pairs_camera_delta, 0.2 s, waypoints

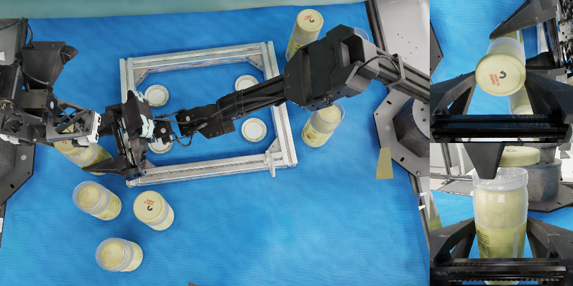R -254 20 738, -95 30 -9, -31 -90 30, 54. L -263 -3 668, 0 32 95, 100 2 -1, 53. Camera 784, -1 -32 -95

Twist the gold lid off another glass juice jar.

R: position x=+0 y=+0 z=+0 rotation rx=-0.1 ry=+0.2 rz=-0.2 grip=-13 | L: position x=+3 y=-5 z=-11 rotation rx=+0.3 ry=+0.7 rz=-0.3 grip=-12
